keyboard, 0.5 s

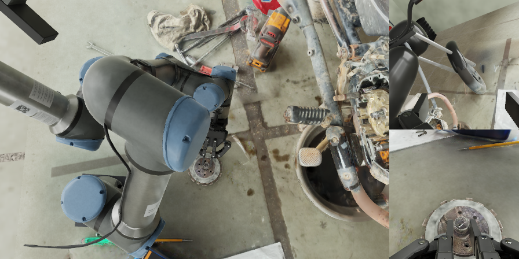R 41 1133 169, -15 62 -77, -98 0 19, 20. L -133 243 94, 72 36 -60, -69 51 -52, 88. Camera 1193, 0 97 24, 100 0 0

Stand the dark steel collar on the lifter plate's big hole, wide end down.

R> a1 f4 s1 x20
